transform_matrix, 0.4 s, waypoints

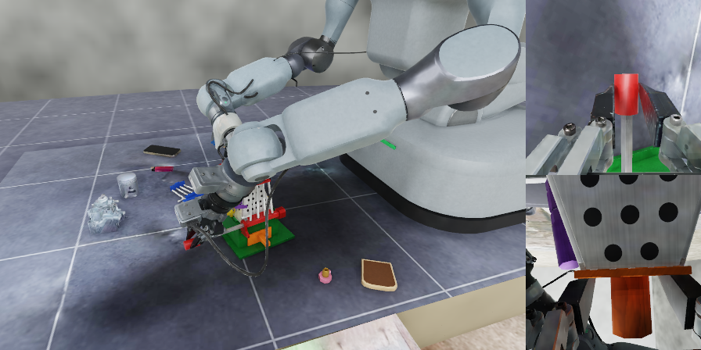R 435 87 194, -18 88 -43, -98 -20 -2, 56. L 613 147 98, 42 -34 -84, 20 -87 45, 21. Camera 642 747 584, -28 -83 -48, -95 31 0
right matrix: 0.106 -0.979 -0.175 0.435 -0.421 -0.204 0.884 0.087 -0.901 -0.020 -0.434 0.194; gripper: 0.056
left matrix: 0.887 0.197 0.417 0.613 0.352 -0.873 -0.336 0.147 0.298 0.445 -0.845 0.098; gripper: 0.021

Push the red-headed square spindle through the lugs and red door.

right matrix: 0.106 -0.979 -0.174 0.435 -0.420 -0.203 0.884 0.087 -0.901 -0.021 -0.433 0.194; gripper: 0.014
left matrix: 0.924 0.197 0.327 0.601 0.316 -0.875 -0.367 0.144 0.214 0.442 -0.871 0.097; gripper: 0.017
